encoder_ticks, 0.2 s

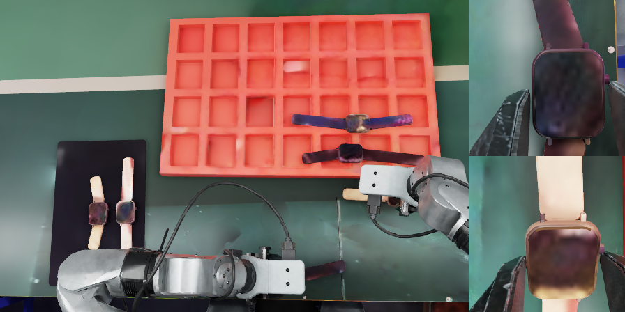R joints -64 -64 75 1 19 42 56, 275 -212 41, 0 4 -100, 98 -18 -1, 35. L joints -59 55 -70 -47 -65 58 0, 139 -3 59, -2 -58 -82, -100 1 2, 35. Camera 158 9 845, 24 9 -97, 0 -100 -9
1320,1324,2900,2056,2264,2528,2688,35,1380,2669,1247,1514,1314,2708,2052,35

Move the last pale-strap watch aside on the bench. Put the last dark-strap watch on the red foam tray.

1302,1305,2889,2035,2274,2535,2704,0,1356,2697,1288,1495,1266,2697,2027,0
